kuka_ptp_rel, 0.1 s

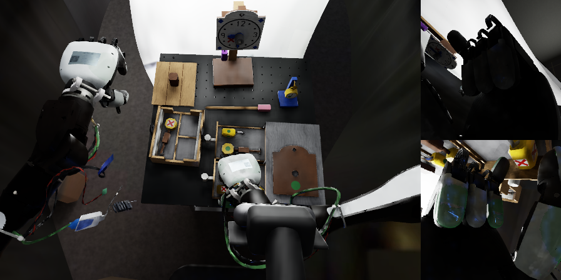R joints -34 -90 32 -94 -78 50, 268 56 34, -10 62 -78, -100 -7 7, 39, tips 40 103 69, 43 42 78, 23 76 1, 39 72 -12, 53 71 -25. L joints -1 -19 38 -97 -24 160, 445 295 248, 35 -55 -76, 93 9 37, 33, tips 33 -102 76, 36 -46 84, 15 -76 10, 30 -76 -4, 44 -76 -15. Camera 114 81 784, 36 2 -93, 6 -100 0

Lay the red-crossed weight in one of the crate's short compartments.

R: PTP_REL {A1 0.08, A2 -0.11, A3 0.11, A4 0.30, A5 -0.16, A6 -0.12}
R: GRIP(0.0)
R: SET_thumb({thumb_x 0.4, thumb_y -6.9, thumb_z -1.2})
R: SET_index({index_x 0.0, index_y 6.3, index_z -1.9})
L: GRIP(29.6)
